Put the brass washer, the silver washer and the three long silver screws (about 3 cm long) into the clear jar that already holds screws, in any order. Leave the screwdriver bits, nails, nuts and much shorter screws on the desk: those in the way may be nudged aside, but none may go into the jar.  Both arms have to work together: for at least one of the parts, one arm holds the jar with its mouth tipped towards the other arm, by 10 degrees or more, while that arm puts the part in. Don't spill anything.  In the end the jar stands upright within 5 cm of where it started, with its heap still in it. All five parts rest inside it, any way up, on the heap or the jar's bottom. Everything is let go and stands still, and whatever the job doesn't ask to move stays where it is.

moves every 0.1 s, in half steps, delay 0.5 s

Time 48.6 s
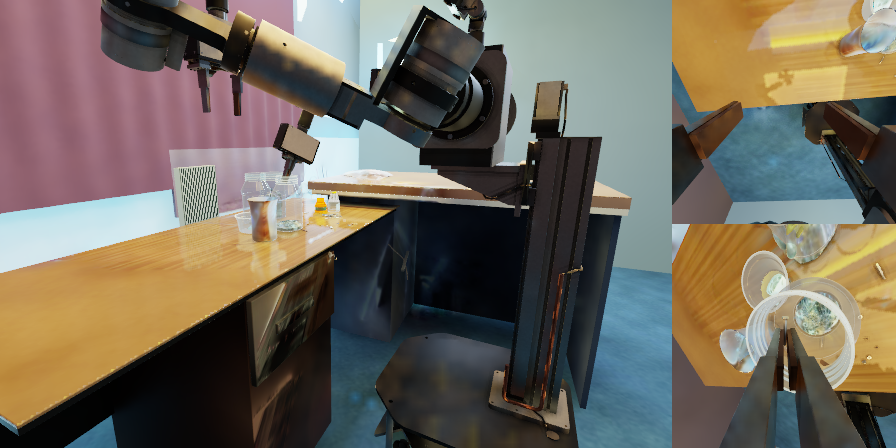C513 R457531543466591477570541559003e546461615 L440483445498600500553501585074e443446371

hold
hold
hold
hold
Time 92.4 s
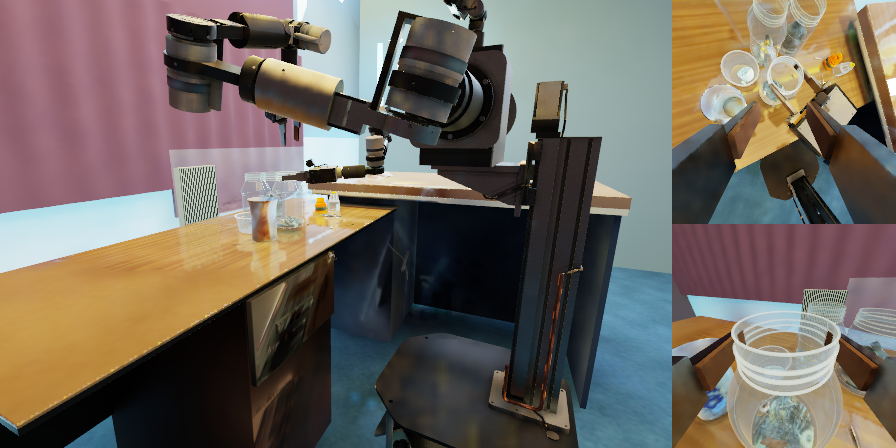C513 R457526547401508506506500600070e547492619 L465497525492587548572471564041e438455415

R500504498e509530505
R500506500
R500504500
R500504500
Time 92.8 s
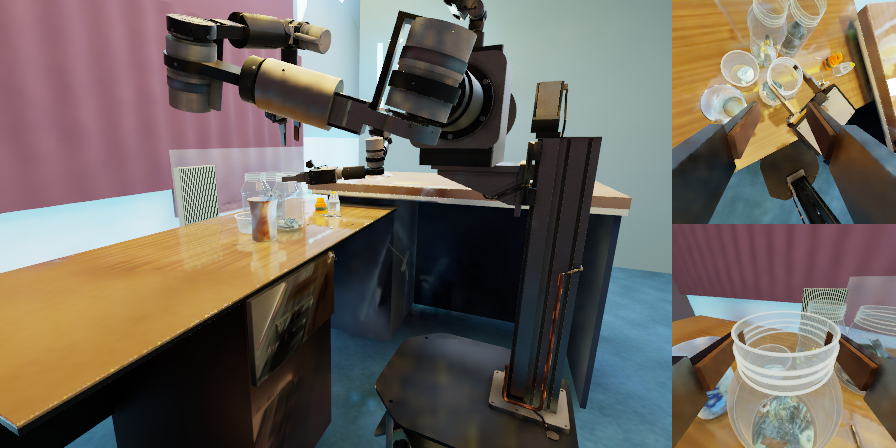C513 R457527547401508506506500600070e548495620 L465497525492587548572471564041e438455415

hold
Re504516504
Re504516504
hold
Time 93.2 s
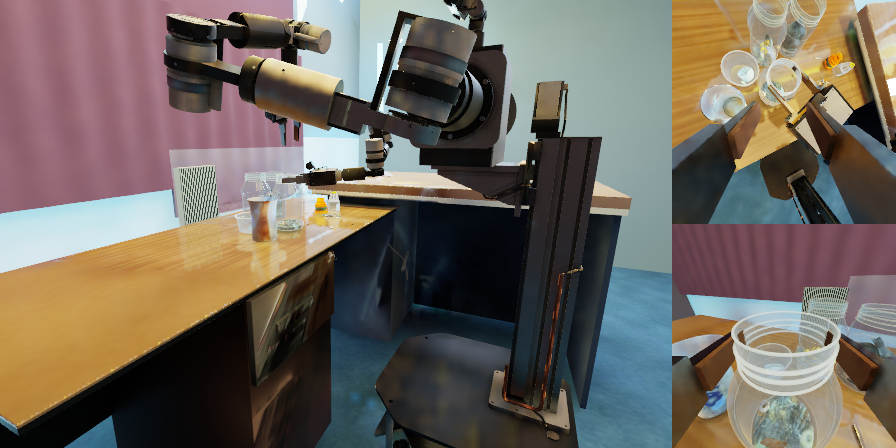C513 R457528546401508506506500600070e548498620 L465497525492587548572471564041e438455415

hold
hold
R500500500500500500514
R500500500500500500505
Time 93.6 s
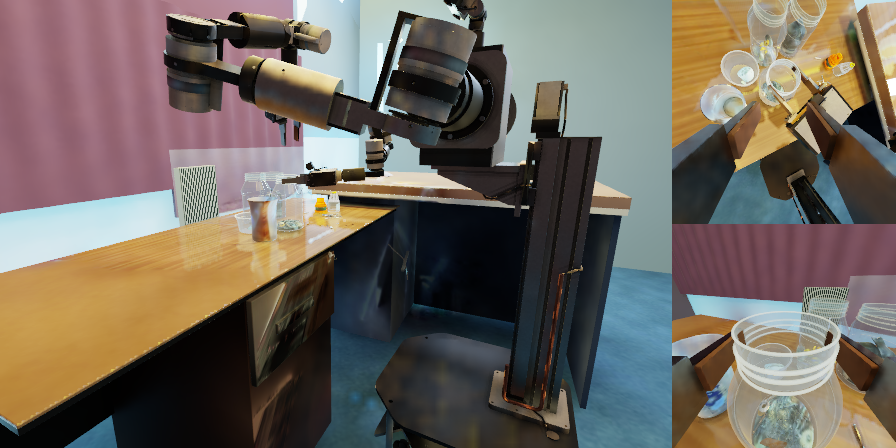C513 R457529546401508506506500600070e549500620 L465497525492587548572471564041e438455415

hold
hold
hold
hold
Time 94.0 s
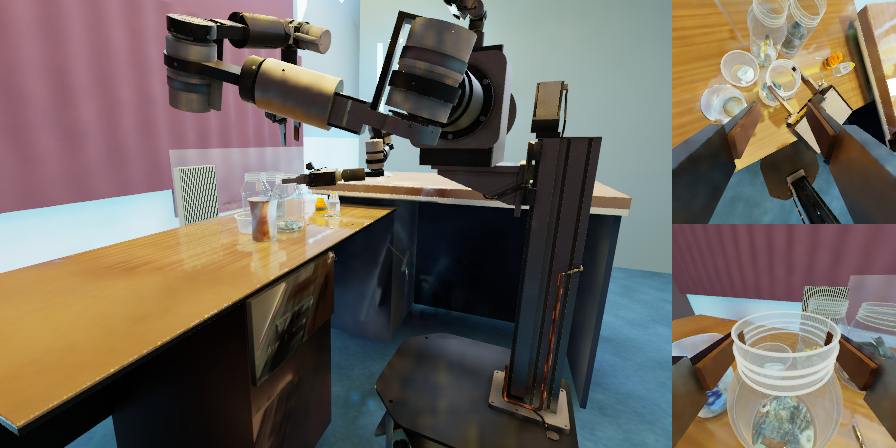C513 R457529546401508506506500600070e549501620 L465497525492587548572471564041e438455415

R508502499
R514500499
R520500498
R524500498
R526500498e509522507
R526500498e509524507
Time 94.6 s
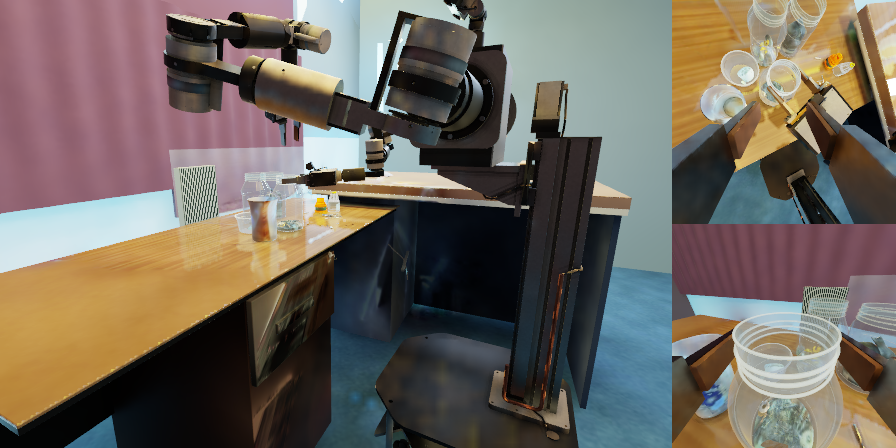C513 R458529546401508506507500600074e549501620 L465497525492587548572471564041e438455415

R524498498
R524494498
R514496499
R512492499
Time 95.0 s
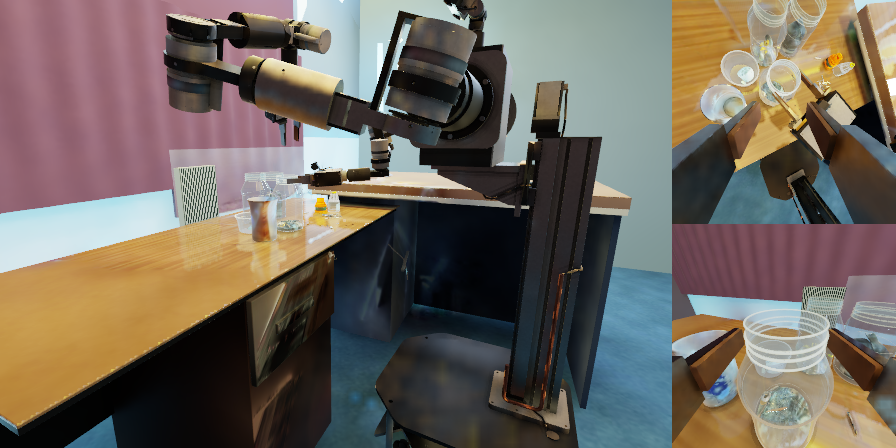C513 R462528546401508506506500600074e549501621 L465497525492587548572471564041e438455415

R516484500
R516480498e503504506
R516478498e502506504
R514480499
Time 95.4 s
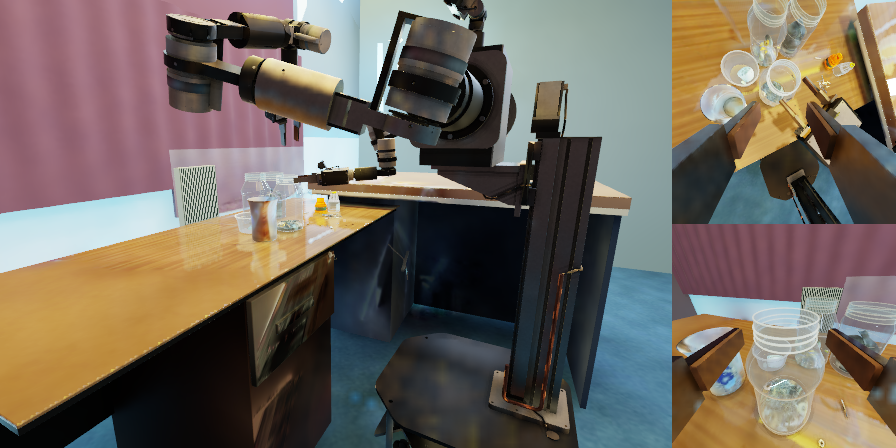C513 R467528545401508506506500600074e551504622 L465497525492587548572471564041e438455415

R514478499
R514478499
R514480499
R508488499
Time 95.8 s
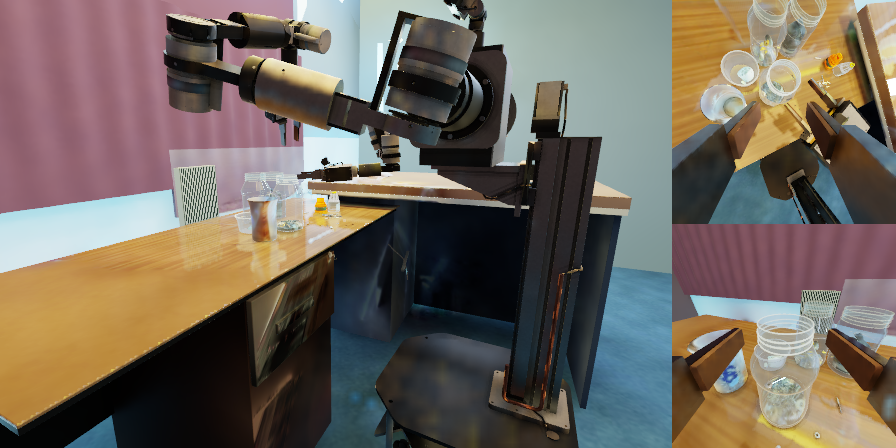C513 R470524545401508506506500600074e551504622 L465497525492587548572471564041e438455415

hold
hold
hold
hold
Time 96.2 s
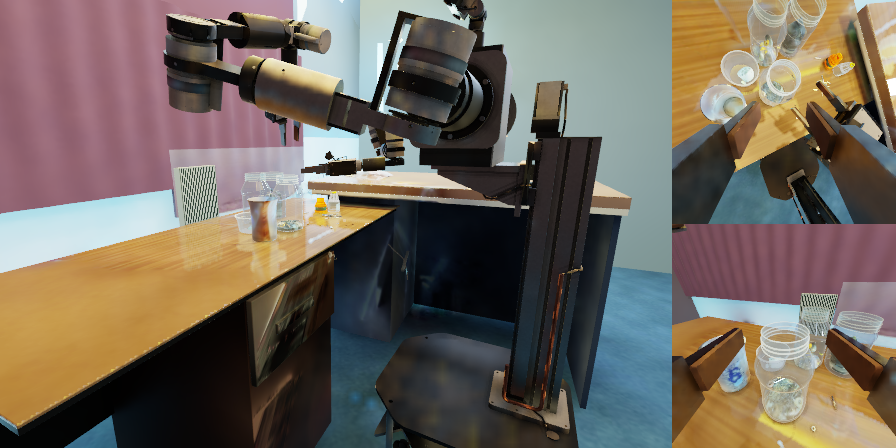C513 R474520545401508506506500600074e550502623 L465497525492587548572471564041e438455415

hold
hold
hold
hold
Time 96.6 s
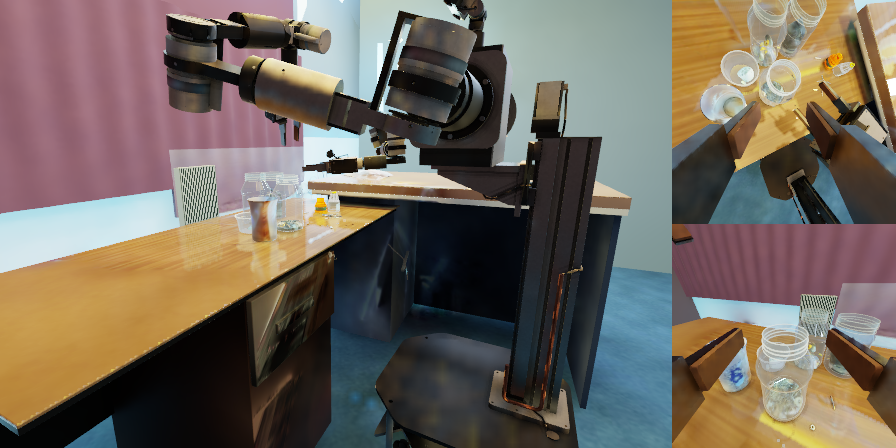C513 R474519545401508506506500600074e550502623 L465497525492587548572471564041e438455415

hold
hold
hold
hold
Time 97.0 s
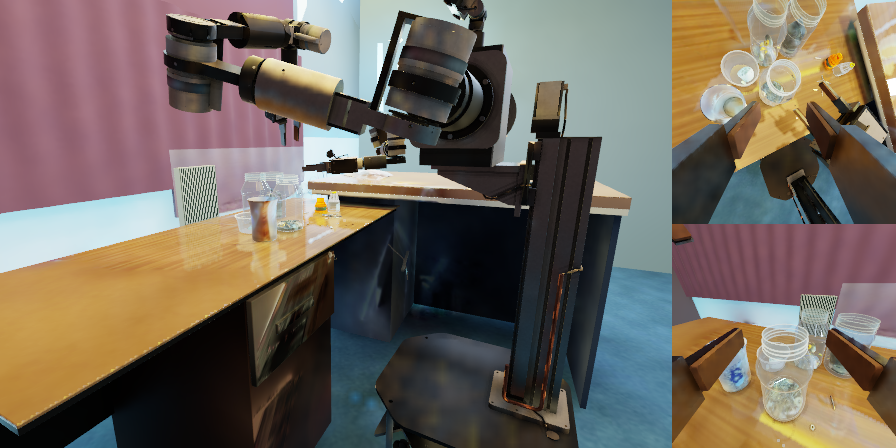C513 R474519545401508506506500600074e550502623 L465497525492587548572471564041e438455415

hold
hold
hold
hold
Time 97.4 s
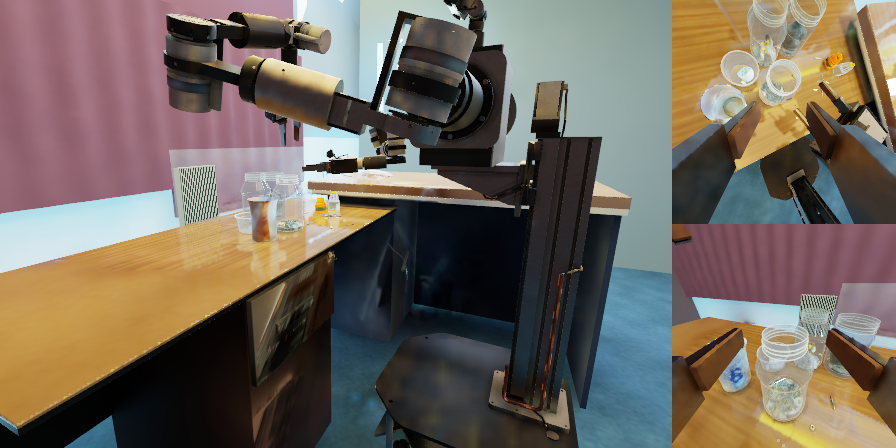C513 R474519545401508506506500600074e550502623 L465497525492587548572471564041e438455415

done
